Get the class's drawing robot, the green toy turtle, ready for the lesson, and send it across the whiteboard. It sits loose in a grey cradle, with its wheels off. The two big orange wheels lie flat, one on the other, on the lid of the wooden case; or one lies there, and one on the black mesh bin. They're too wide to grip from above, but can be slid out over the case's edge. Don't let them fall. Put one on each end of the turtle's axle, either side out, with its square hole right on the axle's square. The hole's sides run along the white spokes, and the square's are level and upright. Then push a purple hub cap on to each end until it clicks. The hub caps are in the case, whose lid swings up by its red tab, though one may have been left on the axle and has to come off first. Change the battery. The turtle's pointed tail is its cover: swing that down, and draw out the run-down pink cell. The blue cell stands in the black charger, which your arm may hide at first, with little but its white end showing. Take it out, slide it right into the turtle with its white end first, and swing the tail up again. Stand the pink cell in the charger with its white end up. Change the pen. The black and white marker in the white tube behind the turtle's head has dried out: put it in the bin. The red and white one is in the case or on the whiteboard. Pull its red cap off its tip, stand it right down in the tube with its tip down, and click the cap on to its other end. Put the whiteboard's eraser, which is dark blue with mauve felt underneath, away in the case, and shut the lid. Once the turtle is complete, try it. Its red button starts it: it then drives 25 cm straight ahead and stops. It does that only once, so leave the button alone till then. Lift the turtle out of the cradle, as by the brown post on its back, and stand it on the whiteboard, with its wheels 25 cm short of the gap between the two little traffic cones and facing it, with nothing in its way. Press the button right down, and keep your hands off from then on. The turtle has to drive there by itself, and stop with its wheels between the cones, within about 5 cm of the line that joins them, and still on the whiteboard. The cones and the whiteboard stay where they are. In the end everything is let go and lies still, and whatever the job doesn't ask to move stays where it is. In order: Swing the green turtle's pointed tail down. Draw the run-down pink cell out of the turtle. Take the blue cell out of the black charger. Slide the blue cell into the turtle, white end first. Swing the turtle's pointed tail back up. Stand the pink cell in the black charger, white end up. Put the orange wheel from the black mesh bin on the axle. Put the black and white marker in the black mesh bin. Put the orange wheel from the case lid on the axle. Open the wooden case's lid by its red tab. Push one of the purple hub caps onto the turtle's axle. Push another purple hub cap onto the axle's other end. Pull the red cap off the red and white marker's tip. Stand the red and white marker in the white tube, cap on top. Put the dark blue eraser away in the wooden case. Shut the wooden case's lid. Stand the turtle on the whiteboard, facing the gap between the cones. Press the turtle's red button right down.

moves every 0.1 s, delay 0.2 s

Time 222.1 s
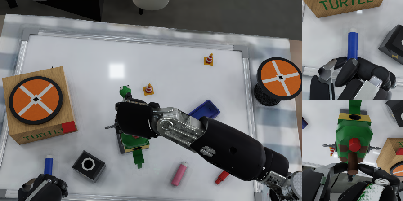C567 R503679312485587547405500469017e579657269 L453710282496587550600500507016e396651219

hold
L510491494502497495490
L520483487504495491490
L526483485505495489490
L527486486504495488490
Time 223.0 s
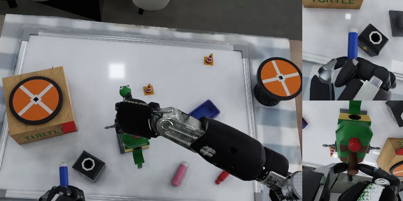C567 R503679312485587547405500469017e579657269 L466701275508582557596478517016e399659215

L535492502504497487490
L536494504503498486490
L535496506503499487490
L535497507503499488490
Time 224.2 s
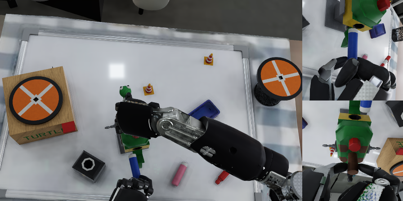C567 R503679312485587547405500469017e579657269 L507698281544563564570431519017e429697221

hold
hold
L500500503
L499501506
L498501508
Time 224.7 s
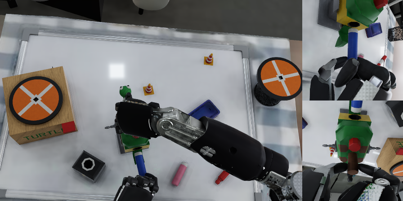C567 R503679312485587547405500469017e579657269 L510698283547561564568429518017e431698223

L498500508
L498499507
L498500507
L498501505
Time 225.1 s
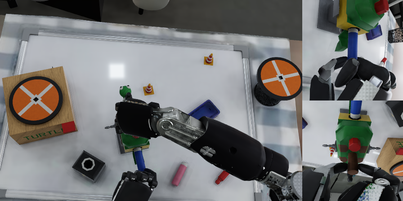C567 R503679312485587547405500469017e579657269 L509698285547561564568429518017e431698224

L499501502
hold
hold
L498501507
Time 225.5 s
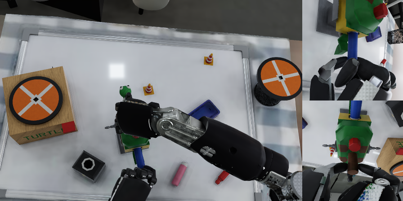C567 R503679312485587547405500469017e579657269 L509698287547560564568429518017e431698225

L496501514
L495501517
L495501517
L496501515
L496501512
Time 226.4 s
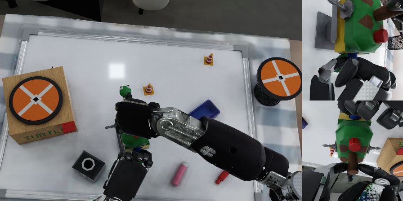C567 R503679312485587547405500469017e579657269 L507698296547560564568429517017e431697230

L499501501500499501512
L501500499500500500505
hold
hold
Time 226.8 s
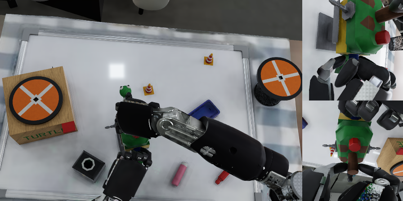C567 R503679312485587547405500469017e579657269 L506699297547561564568429518025e431697230

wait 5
L498494489500500502500
L496489478
L497491483500503508500
L499494493501505515500
L501495498502504517500
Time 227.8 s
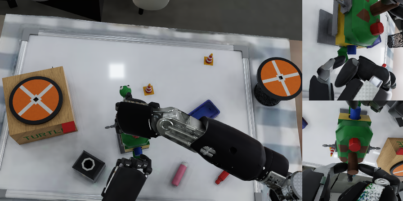C567 R503679312485587547405500469017e579657269 L506696291545562564571431517025e429696229

L502497498503503516500
L502499499504503516500
L502501499504502516500
L502504499504501516500
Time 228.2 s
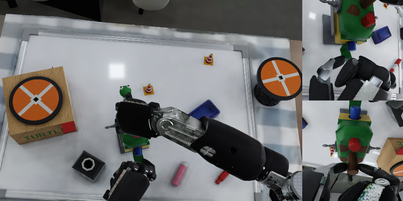C567 R503679312485587547405500469017e579657269 L506695289533570564586450511025e427694233

L502506499505501516500
L501508499506501516500
L501510499506500517500e505503502
L502512499507498516500e507505500
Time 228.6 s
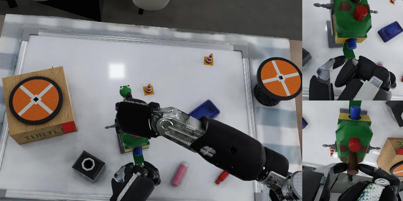C567 R503679312485587547405500469017e579657269 L507696289520571568594468506025e427693237

L502514497507498515500
L502514498507499514500
L502514499507498512500
L501508500504498506500
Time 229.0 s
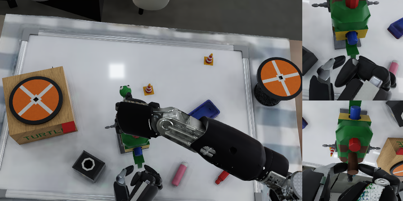C567 R503679312485587547405500469017e579657269 L507702288501564577600493505025e430694238

L501502500
hold
hold
hold
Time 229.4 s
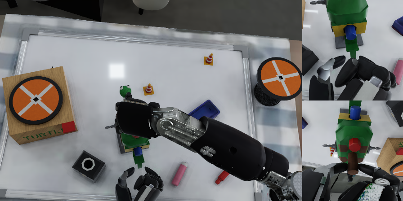C567 R503679312485587547405500469017e579657269 L508705287495560580600500507026e431695239

L499503506
L498507511
L498508512501500500500
L498507512
L499504507e499496508
L499500503e498496507
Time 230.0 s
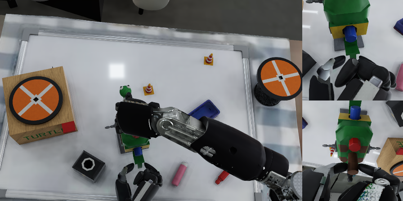C567 R503679312485587547405500469017e579657269 L508708291495559580600500507026e432694240

L499499501501500501480
L499500500500500501480
L500500500500500500493
hold
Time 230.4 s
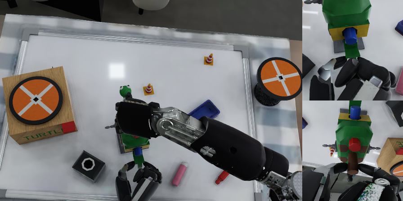C567 R503679312485587547405500469017e579657269 L507708292494559581600500507015e431693242

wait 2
L500494497495500500500
L501487493489500499500
L502482494489500498500
L502478497490500498500
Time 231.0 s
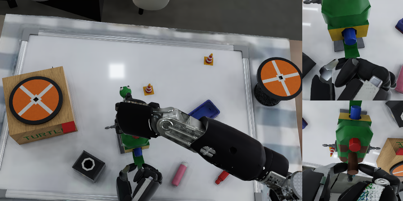C567 R503679312484587547405500468017e579657269 L508708292494562578600501507011e431693242

L501476501490500498500
L500474505491500497500e510508493
L498474510492499497500e514511491
R500504498 L497476512492498496500
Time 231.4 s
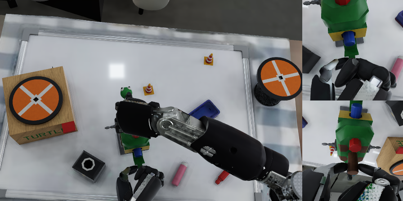C567 R503678312484586548405500469017e579657269 L508702289494578562600503506011e433694242

R499504496 L497482511498498497525
R499504495 L497487509503498498525e505502499
R499501498 L499497502501499499512e503503496
R499501497 L496497503501498500505
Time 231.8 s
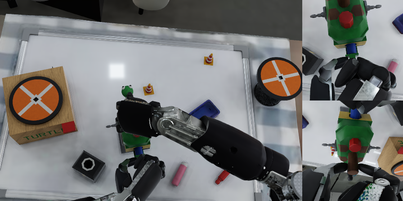C567 R503679313485586548405501470017e579657269 L508695291496584554600501505020e437697241

R499501498 L496497503
R499501498 L496497503
R499501498 L497497504
R499501498 L497497504
R499501498 L497497504
R499501498 L497497503
R499501498 L497497503
R499501498 L497497504
R499501498 L497497504
R499501498 L497497503
R499501498 L497497503
R499501498 L497497503
R499501498 L497497503
R499501498 L497497503
R499501498 L497497503
R499501498 L497497503
R499501498499499500523 L497497503
R499501498499499500523 L497497503
R499501498500499500514 L497497503
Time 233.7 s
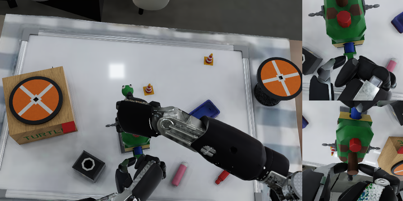C567 R503679312485586548405500469018e579657269 L508695291497584554600500505026e437697240

R499499499500500501505 L498499502
hold
hold
R499498500
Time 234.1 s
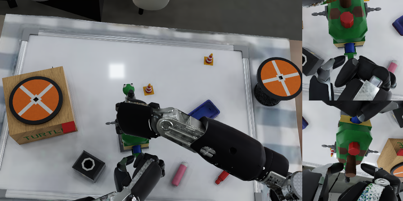C567 R503680312485587547405501468030e579657269 L507695292496584554600500507026e437697240

R502486494 L503488490499504497500
R505474487 L506477480499508495500
R514474489501502508500 L510474472496517489500
R520481492500504515500 L514475468494525484500e497505482
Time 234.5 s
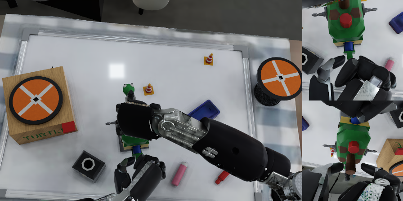C567 R504676310485587546405500469031e581657268 L508691290501584554600498503026e437697239

R525488495499506517500 L512480474494521486500e500506482
R525490496499506518500 L511486479493517487500
R526492497499506518500 L512487482493516487500
R525492496499506518500 L513489483492516488500
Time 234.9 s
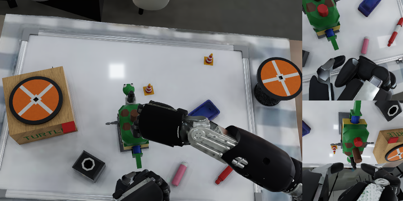C567 R512669306470582548405480475031e592659263 L513681278533585542594477473026e436698235

R526491496500506518500 L515492485490515490500
R526491497500506519500 L515495487489513492500
R526492497499506519500 L517501493487510496500
R526492496499506518500 L519506498485508501500
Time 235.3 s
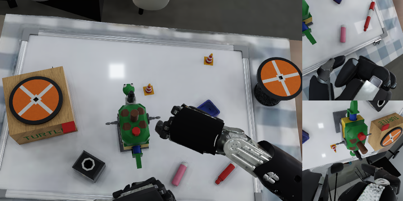C567 R522665304452571551413454482031e604664252 L519677271553582520580458458026e438699235

R526491496499506518500 L518511504486506507505
R526491496499506518500 L517515509487505512505e513492533
R526492496499506518500 L515518513488503514500e508486538
R526492496499506519500 L512520516491503516500
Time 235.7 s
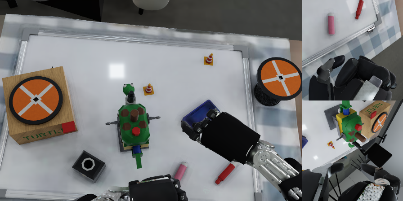C567 R532661302439556556428431490031e612668240 L526681270549587495579454459028e445699241

R526492496499506519500 L511523518492503518500
R526491496499506518500 L512525519492504519500e510477537
R523492497499505516500e508502477 L512528523492505519500e510472540
R519494497499504514500 L508530529494504521500
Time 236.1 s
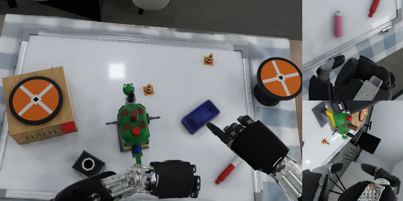C567 R542658300431539560447415494031e616671230 L530689276528594483586467462028e449695253

R511497498500503507500 L508531528495504519500
R503499500 L509531526496505516500e522475526
L507525520496504513500e516474523
L504517518498502510500
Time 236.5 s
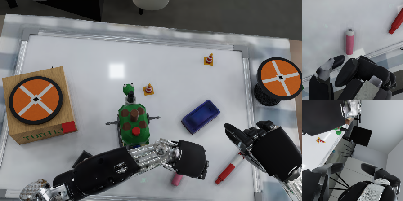C567 R549656298428526564464407498031e618673222 L535704288496596471590491458028e457684266

L503508508499501505500
L502502500e502495504
hold
hold
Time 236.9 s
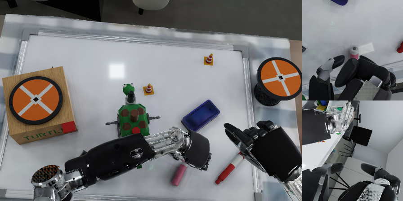C567 R549655298428526565464407498031e618673222 L537710294485594469590500456028e463678272

hold
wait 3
L502507499500501500500
L504514499500502500500
L503515498
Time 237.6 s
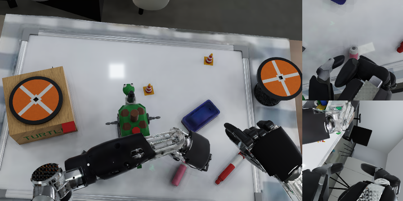C567 R549655298428526565464407497031e618673222 L537710293484594469589500455028e462677272

L501514498e499492506
L500508498e498490507
L498501503
L500500500500500500469
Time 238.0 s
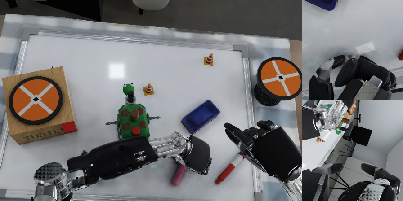C567 R549655298428526565464407497031e618673222 L538716293484594469589500454028e463677273

L500500500500500500469
L500500499500501500487
L500500499500501500487
L500500500500500500487
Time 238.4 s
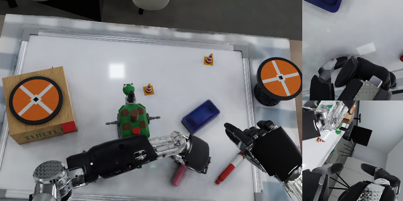C567 R549655298428526565464407497031e618673222 L538716293484594469589500454017e463675274

L500492500
L500484500
L501481501
L501484501e496482510
L501491500e497485508
L499496502
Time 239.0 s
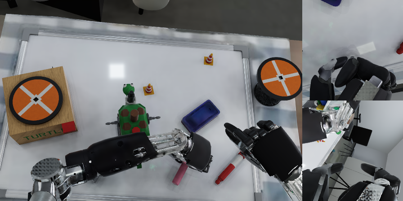C567 R549655298428526565464407497031e618673222 L538711293484594468589500454017e463673275

hold
hold
L493486499505501497490
L485473498510501495490
L477465500514500493490
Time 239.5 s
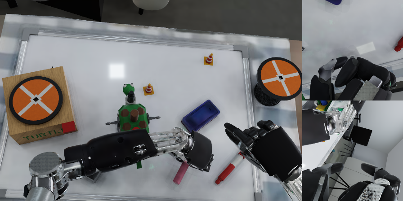C567 R549655298428526565464407497031e618673222 L537708293485594471589500453017e460669277

L473460499516499492490e457474502
L473464499516499492490e458472500
L474469500516501493490
L474473498516500492490
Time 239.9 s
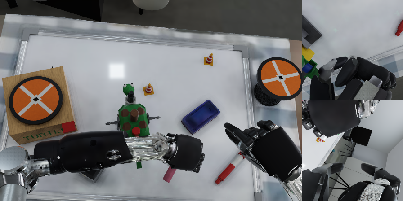C567 R549655298428526565464407497031e618673222 L529694292496599490589499454017e446663277

L473474498517499491490
L470477498518500491490
L469479498518500490490
L468484497518500490490
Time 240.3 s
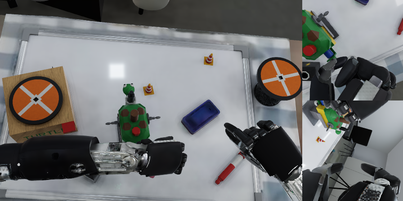C567 R549655298428526565464407497031e618673222 L518682292510598515588498453017e431656273

L467488497519500491490
L467495497518499491490
L468499497518499491490
L468504497517499492490
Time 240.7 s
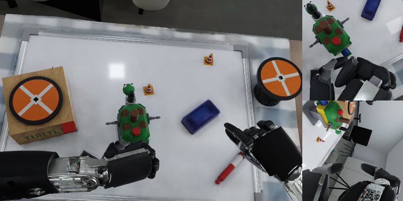C567 R549655298428526565464407497031e618673222 L506674292527587542587497451017e414651262

L469509497516499492490
L469514496516499492490
L469518496516499492490
L467526497517499492490
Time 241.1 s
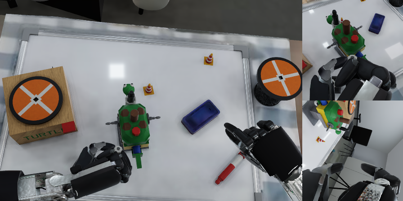C567 R549655298428526565464407497031e618673222 L494675291539566564587496450017e404645250

L466531496518500491490
L473530496514500493490
L480525497510499495490
L490513498504499497490
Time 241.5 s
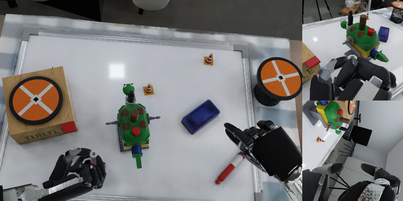C567 R549655298428526565464407497031e618673222 L481684291547540578586497449017e400645243

L498506499e499508494
Le499506495
hold
hold
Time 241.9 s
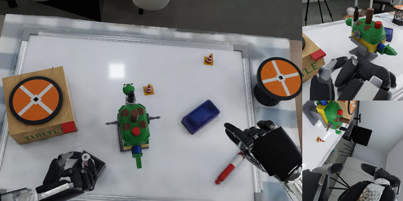C567 R549655298428526565464407497031e618673222 L477689291548534581587497450017e400649240

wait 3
L499503500499500500490
L498507501497499500490
L498509501497498501490
L499509500e500514491
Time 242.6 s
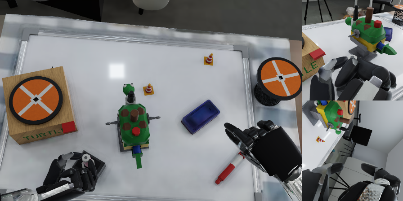C567 R549655298428526565464407497031e618673222 L477689290548534581587496450017e400651240

L499508500e500516488
L498509499
L499506500
L500502500
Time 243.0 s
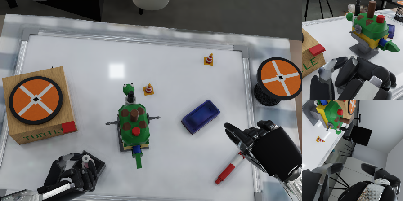C567 R549655298428526565464407497031e618673222 L477692291547536581587496451017e400654237

hold
hold
L500507500
L500514500
L499517500
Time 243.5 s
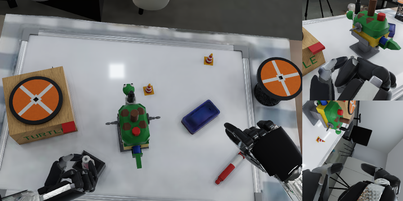C567 R549655298428526565464407497031e618673222 L477694291547536581587496451017e400656237

L499517500e504521489
L500515500e504522486
L499514499
L499508500
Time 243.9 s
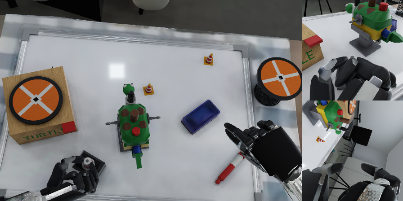C567 R549655298428526565464407497031e618673222 L477700291547536581587497451017e402662235

L500502500
L500500500500500499518
L500500500500500499518
L499501500500500500512
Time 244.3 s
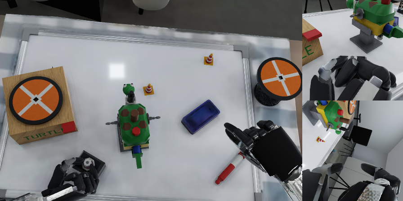C567 R549655298428526565464407497031e618673222 L477702291547536581587496451017e402665233

L499501500500500500505
hold
hold
hold
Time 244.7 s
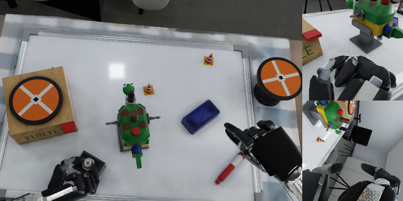C567 R549655298428526565464407497031e618673222 L477702291547536581587496451025e402664233

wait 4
R511509507500507502500 L495490493499500499500
R521518514501515504500 L491479487499500498500
R523522515501517504500 L488478493496498492500
R522521514501516504500 L488482501492497486500e496496483
R522521515501517505500 L489484504492498485500e498503481
R522522515500517505500 L489487503492497484500
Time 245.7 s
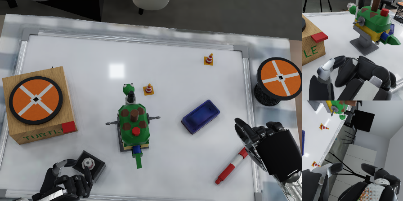C567 R557662304442521579468405502031e617676218 L473695288549536579587485453025e399658231

R523522515500517505500 L489486504492497485500
R523522515501517505500 L489484504492498485500
R522522515501517505500 L489484504492498485500e501507479
R522521515501517505500 L490485504492498485500e503513475
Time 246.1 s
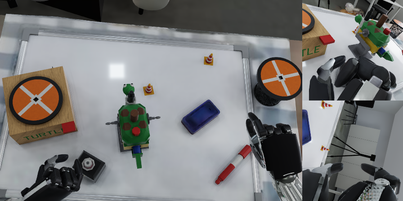C567 R568670310463516592476403507031e614682216 L468689290555534576582459460025e399658225

R522521515501516504500 L489486503491496484500
R522521515501516504500 L489485504492497484500
R521520515501516505500 L489484504492498484500e504509483
R520519515501516505500 L490484504492498484500e505511481
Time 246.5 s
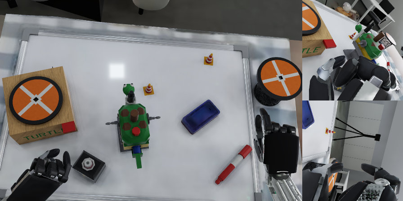C567 R578679316486512598484402510031e609689216 L464683292559531574571436470025e399660218

R521520515501517504500 L490486504492497485500
R522520515501517504500 L491487504493498487500
R522521516501517505500 L495493502497499493500e505510489
R523522517502517505500 L499498500e507513490
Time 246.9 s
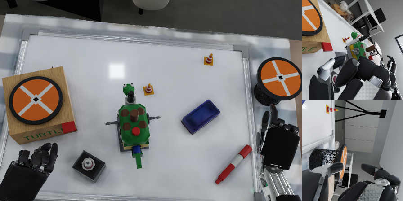C567 R586686321508510599492401510032e603694219 L460677294563528572557420480025e400663213

R519519514501515505500
R515515511500512504500
R507508506500506502500e484507506
R501503502e490505501 Le503504497
